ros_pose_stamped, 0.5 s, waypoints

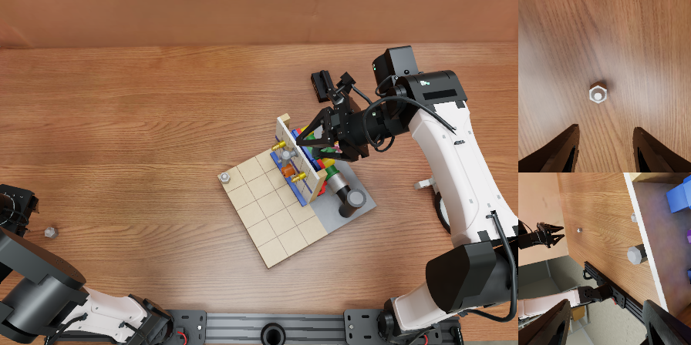R 313 -61 270, -5 80 -60, 0 -60 -80, 57. L 215 526 109, 6 8 -100, 97 -22 4, 41. Camera 25 33 888, 36 0 -93, 0 -100 0
right_pose: {position: {x: 0.3128, y: -0.0614, z: 0.2701}, orientation: {x: -0.893, y: -0.009, z: 0.022, w: 0.449}}
right_gripper: {position: 0.0570}
left_pose: {position: {x: 0.2154, y: 0.5263, z: 0.1091}, orientation: {x: -0.781, y: -0.623, z: -0.048, w: 0.014}}
left_gripper: {position: 0.0407}

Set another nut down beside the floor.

right_pose: {position: {x: 0.3128, y: -0.0611, z: 0.2704}, orientation: {x: -0.893, y: -0.009, z: 0.022, w: 0.449}}
right_gripper: {position: 0.0578}
left_pose: {position: {x: 0.2040, y: 0.5249, z: 0.0753}, orientation: {x: -0.775, y: -0.631, z: -0.024, w: 0.017}}
left_gripper: {position: 0.0417}
